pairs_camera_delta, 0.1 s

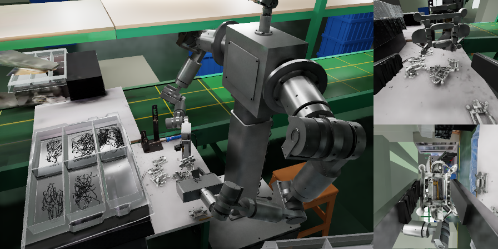R -2 154 1219, -1 57 -82, 1 82 57, 39. L 7 205 1192, -35 -31 89, 94 -16 31, 94. Camera 985, 0 -83 -56

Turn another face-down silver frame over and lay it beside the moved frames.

R: position x=+0 y=+0 z=+0 rotation rx=-0.1 ry=+0.0 rz=-0.1 grip=-13 | L: position x=+4 y=-1 z=+3 rotation rx=+2.4 ry=-2.3 rz=-1.1 grip=-1
